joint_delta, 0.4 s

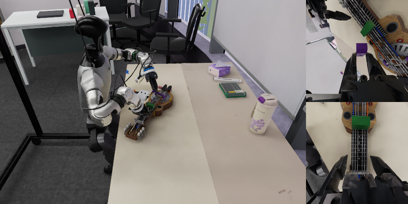R joints -37 -75 26 -42 67 69 14, 218 -109 70, 23 45 -86, 89 -45 0, 57. L joints -58 55 -43 -18 24 -21 -50, 287 3 135, 30 -66 -69, -7 70 -71, 22. Camera 257 -963 768, 1 81 -59, 100 -2 0

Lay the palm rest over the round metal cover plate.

R486483524503513480490501 L496534471442665461500484
